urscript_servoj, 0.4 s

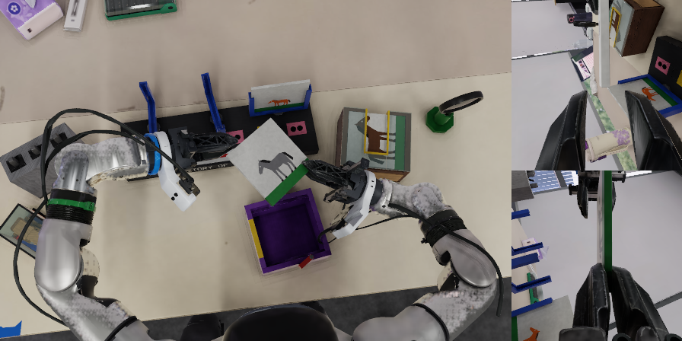R joints -42 -64 53 21 -39 -55 -52, 294 -89 173, 37 87 32, 2 -35 94, 5. L joints -78 58 -58 34 11 -68 -16, 329 32 215, 14 -92 -35, -2 35 -94, 28. Camera 70 17 958, 28 -3 -96, -11 -99 0
servoj([-0.7297, -1.1119, 0.9193, 0.3584, -0.6769, -0.9559, -0.9099]) # right
rq_move(240) # right
servoj([-1.3570, 1.0037, -1.0165, 0.5857, 0.1891, -1.1952, -0.2747]) # left
rq_move(168) # left

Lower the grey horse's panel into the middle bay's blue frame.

rq_move(255) # right
servoj([-1.3589, 0.9323, -1.0176, 0.5404, 0.2186, -1.0827, -0.2797]) # left
rq_move(164) # left
